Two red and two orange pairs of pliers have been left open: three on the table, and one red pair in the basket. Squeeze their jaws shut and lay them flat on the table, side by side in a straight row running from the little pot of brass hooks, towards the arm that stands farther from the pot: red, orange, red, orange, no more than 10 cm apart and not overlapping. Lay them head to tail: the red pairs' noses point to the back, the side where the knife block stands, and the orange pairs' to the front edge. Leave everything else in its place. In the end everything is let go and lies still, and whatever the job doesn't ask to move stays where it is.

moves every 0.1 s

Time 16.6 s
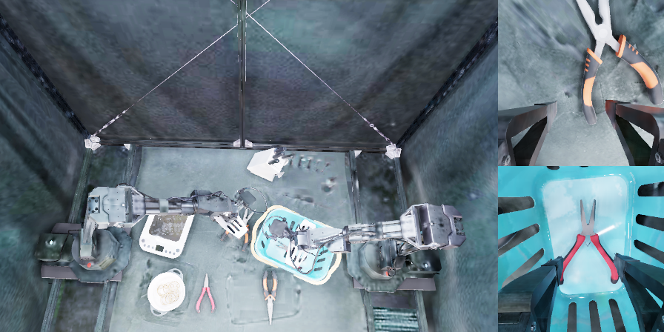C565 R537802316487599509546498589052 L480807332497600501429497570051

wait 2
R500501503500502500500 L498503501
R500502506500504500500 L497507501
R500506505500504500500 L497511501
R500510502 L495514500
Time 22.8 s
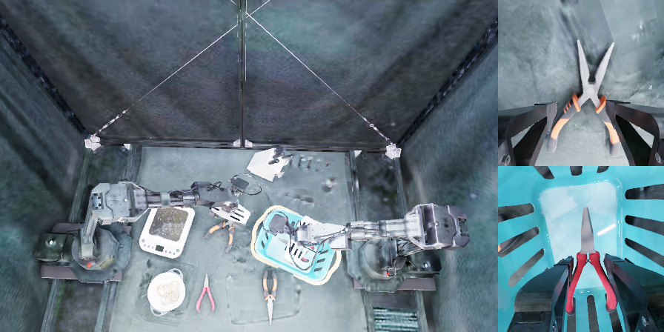C565 R536797318487599509550498587030 L480807339496600500410496543051

hold
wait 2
R500491500 L502502497500506500500
R500482500 L503505493500512500500
R498463498500502500490 L502506493500510500500
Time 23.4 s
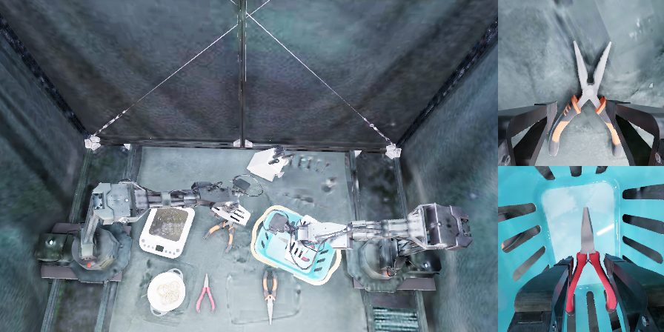C565 R536793318487599510550498587030 L480807339496600500413496549051

R497449496500503500490 L502505494500505500500
R487444486499511499490 L501507495
R479445475498519499490 L500510496
R466459461499529498490 L499512496
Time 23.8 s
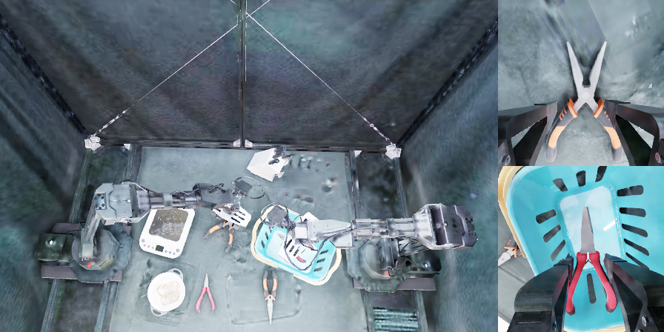C565 R531774313489599510566499575030 L481809339497600500414497550051

R458474452499535497490 L498513496
R452489446500539498490 L498511496
R450498445501541498490 L498510497
R452511448502539499490 L497507497
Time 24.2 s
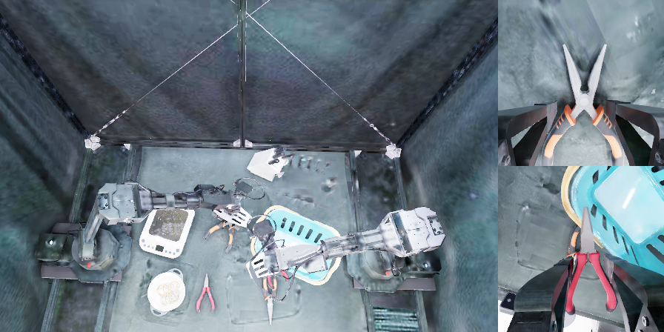C565 R514770296497599514594498533030 L482812339497600500414497550051

R456521451503537499490 L498505497
R466537461503528499490 L498503497
R475548470502521499490 L498502497
R486555483502511500490 L498501497
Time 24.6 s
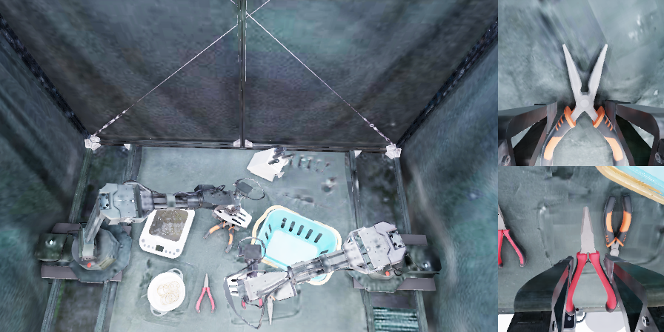C565 R503781284503599516600497500030 L482813339496600500414497550051

R493558491501505501490 L498501497
R500559495 L498501497
R505560497 L498501497
R506548498 L498501498
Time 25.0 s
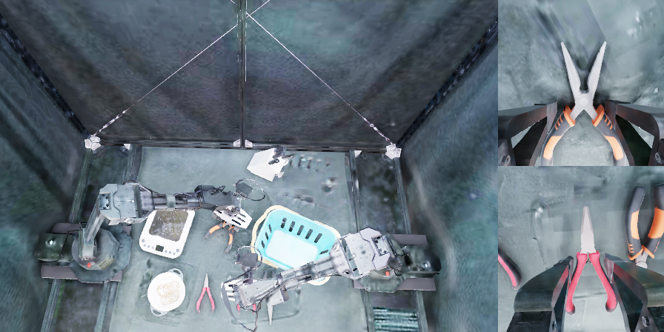C565 R499802282502599516600499495030 L482813339496600500414497551051

R506536498
R507525499
R507520499
R507513499
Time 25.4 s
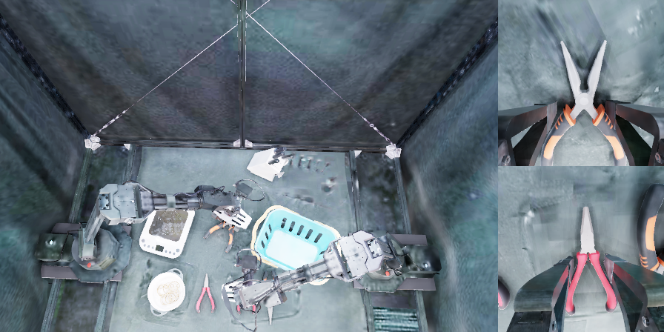C565 R499810282501599516600499495030 L482813339496600500414496551051

R507507499
R508504499
R508503499
R507503499
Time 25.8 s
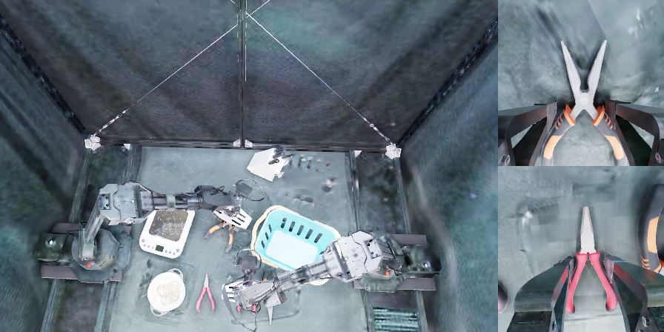C565 R499811282502599516600499495030 L482813339496600500414496551052

R507502498
R505501498
R504501499
R502500500
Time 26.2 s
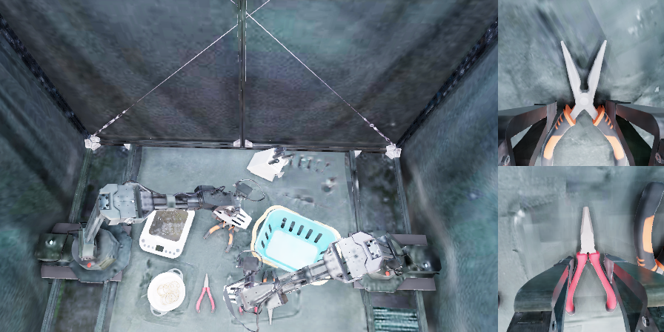C565 R501812282503599517600498496030 L482813339496600500414496551052

hold
hold
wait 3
R500498500500500500519 L500500499500500500460
R500496500500500500519 L500500499500500500460
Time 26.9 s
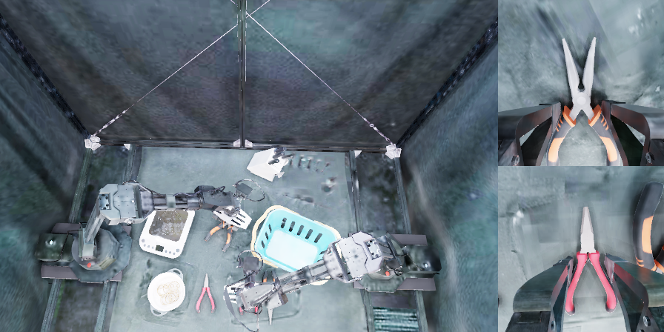C565 R501812282503598517600498496039 L481813338495600500414496552038

R500489500500500500521 L500492500500500499460
R499482499500500500507 L502484500501500499467
R497464499 L501469500500500499467
R495448497 L503454501501500498467
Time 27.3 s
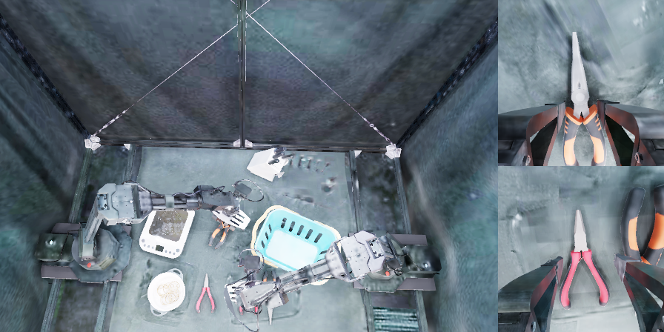C565 R503809283506598518600495495052 L480812338493600500415494552033

R496435498498499503500 L507454502501499497490
R499430500498499503500 L508461503501499496490
R510434510 L507475502501500497490
R519438518 L507483502501500496490
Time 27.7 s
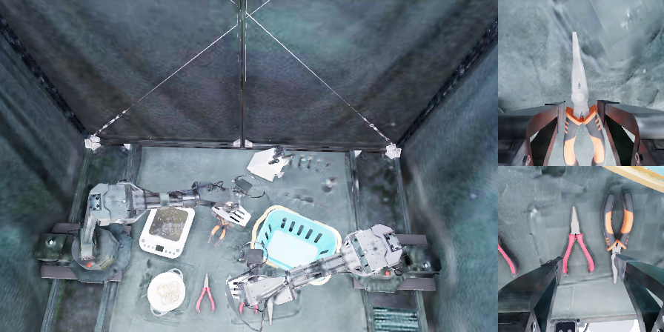C565 R505785284504598518600496496052 L480802338493600500415494552033

R533456530 L507487502501499496490
R544473541 L507488502501499496490
R550490546 L506489502501499497490
R552499547 L506489502501500497490
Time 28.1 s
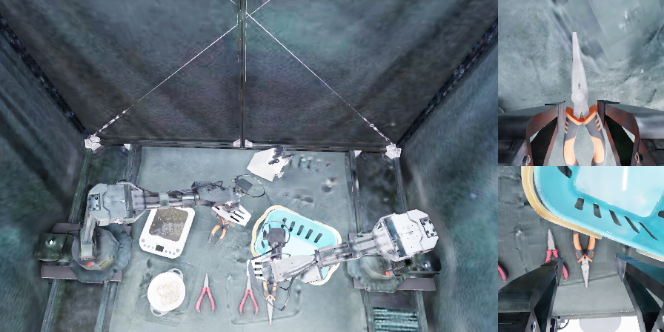C565 R521775296503599517600498496052 L480800338494600500415495552033

R552505547 L506490502501499497490
R552510546 L503493501
R542524537 L502497501
R531538528
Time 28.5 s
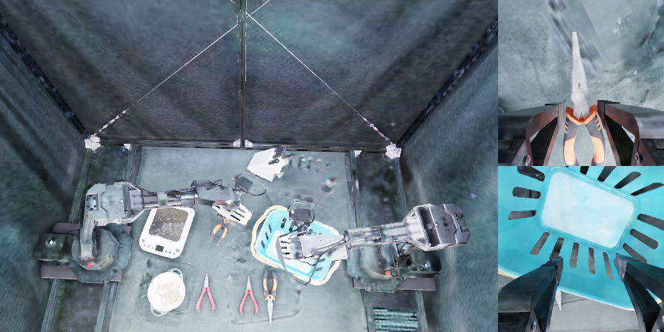C565 R537780310502599516600498496052 L481798338496600501414496552033

R516539516
R507533509
R502520504
R501512503
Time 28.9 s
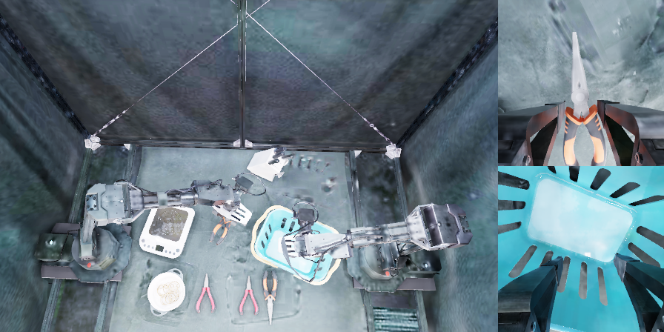C565 R540788313501599516600500496052 L481798338496600501414496552033

R499507503
R499507502
R500507502
R500504502
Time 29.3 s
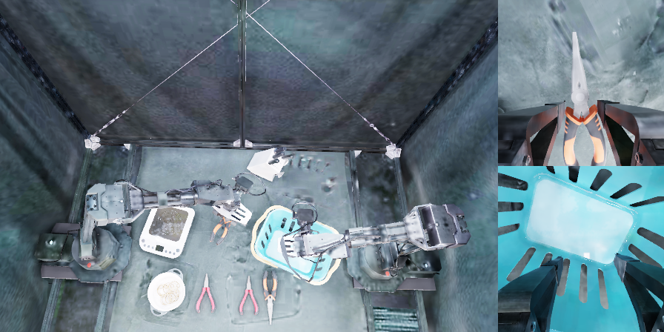C565 R540789313502599516600499496052 L482798338496600501414496552033

R500502501
hold
hold
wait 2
L500501494499507500490
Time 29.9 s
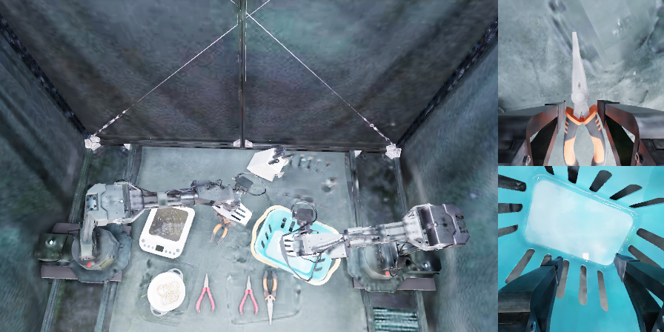C565 R540790313503599516600498496052 L482798338496600501414496551033

L500501489499513500490
L500500478500526500490
L499500468500536500490
L497500458500546501490
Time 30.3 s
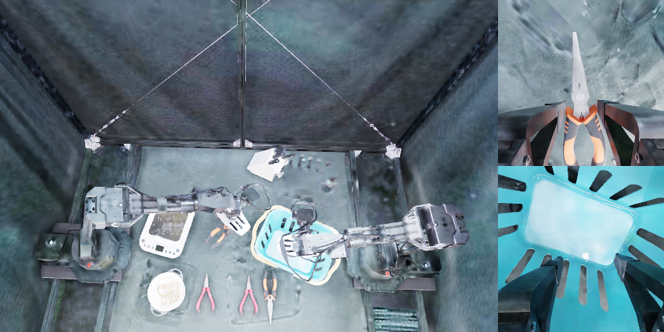C565 R540790313503599516600498496052 L482798331497600501437497578033

L497501453500551501490
L497501451500554501490
L496501452500554501490
L496501453500554501490
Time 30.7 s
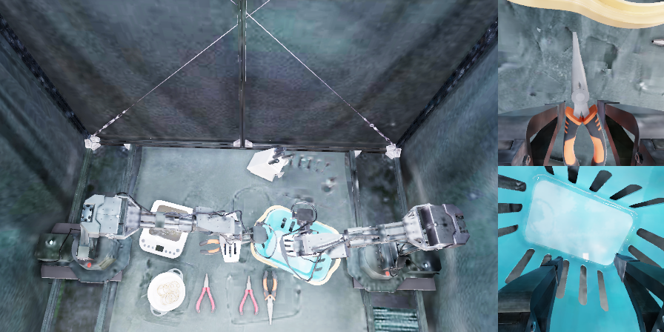C565 R540790313503599516600498496052 L482798315498600503500497600033

L496501453500554501490
L496501453500554501490
L496501453500554501490
L497500453499554501490
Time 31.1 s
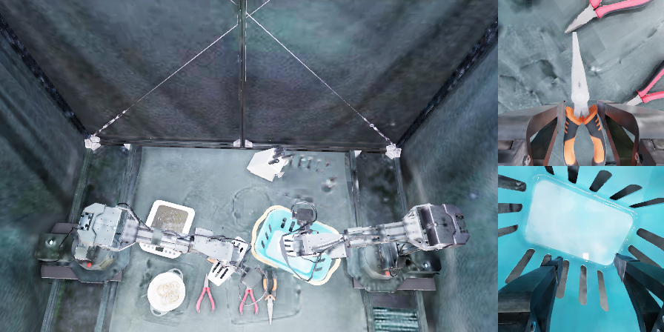C565 R540790313503599516600498496052 L482798299500600502564498577033

L498500453499554501490
L500502452499553500490
L499508452500553501490
L499524460500543502490
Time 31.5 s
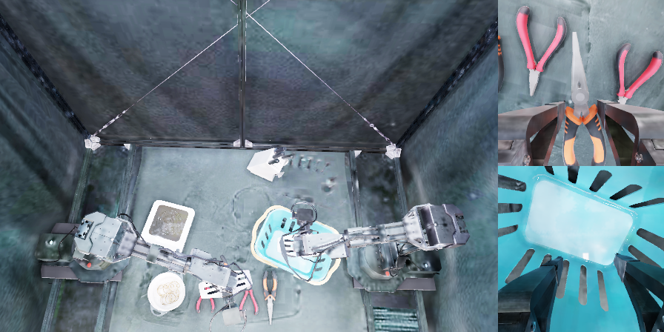C565 R540790313503599516600498496052 L482797283502600501598498520033

L498537469500533502490
L499539484500518501490
L498537495500507502490
L496532501500502503490
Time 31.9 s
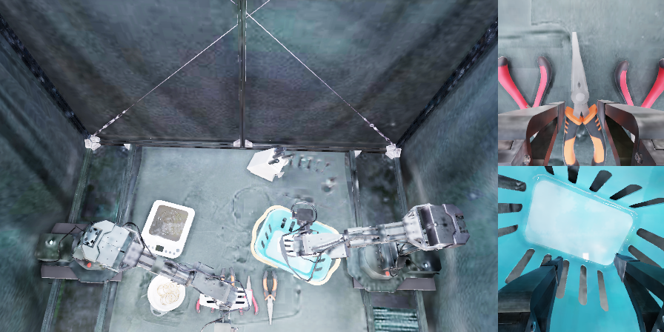C565 R540790313503599516600498496052 L483807276503600500600497498033

L494528503501501503490
L494520503501500503490
L494515503501500503490
L493512503500500503490
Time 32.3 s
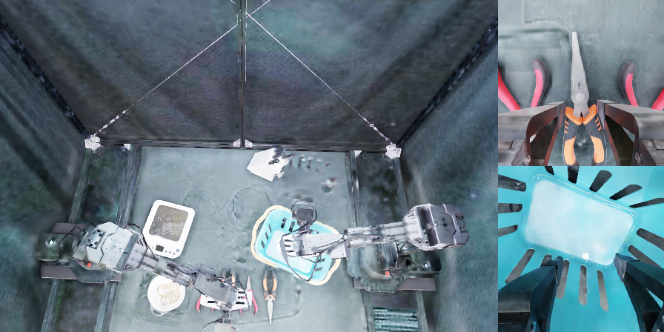C565 R540790313503599516600498496052 L483810277504600500600496498033

L494511503500500503490
L494510503500499503490
L494510503500500503490
L495508503
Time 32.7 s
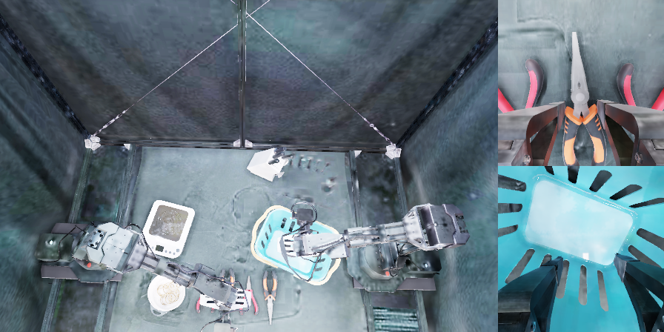C565 R540790313503599516600498496052 L482812277502600500600498497033

L497505501
L498503501
hold
hold
